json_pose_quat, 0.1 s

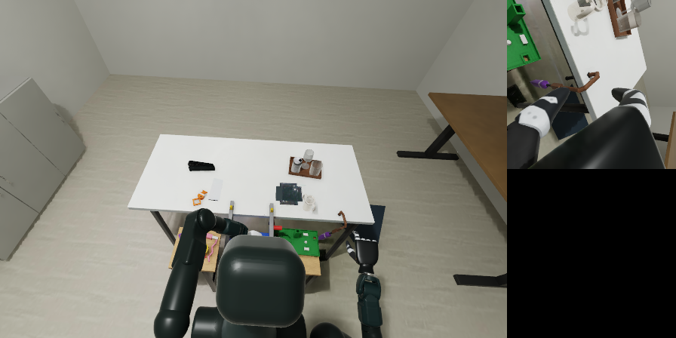R 397 -411 170, 82 15 -55, 56 -32 76, 44, tips 10 64 189, 25 126 188, 7 87 132, -14 98 127, -34 112 121. L 380 35 -87, -18 18 -97, 22 -95 -22, 38, tips 10 96 186, 0 139 195, 15 94 146, 37 102 140, 57 114 132. Camera -41 1 1134, 62 4 -78, 10 -99 2
{"right": {"position": [0.397, -0.411, 0.170], "rotation": [0.220, 0.694, 0.540, 0.421], "gripper": 0.044, "thumb": [0.010, 0.064, 0.189], "index": [0.025, 0.126, 0.188], "middle": [0.007, 0.087, 0.132], "ring": [-0.014, 0.098, 0.127], "little": [-0.034, 0.112, 0.121]}, "left": {"position": [0.380, 0.035, -0.087], "rotation": [0.102, -0.984, -0.119, 0.079], "gripper": 0.038, "thumb": [0.010, 0.096, 0.186], "index": [0.000, 0.139, 0.195], "middle": [0.015, 0.094, 0.146], "ring": [0.037, 0.102, 0.140], "little": [0.057, 0.114, 0.132]}}

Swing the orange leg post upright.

{"right": {"rotation": [0.220, 0.695, 0.540, 0.421], "gripper": 0.048, "thumb": [0.010, 0.065, 0.189]}, "left": {"position": [0.391, 0.037, -0.056], "rotation": [0.098, -0.987, -0.123, 0.040], "gripper": 0.020}}
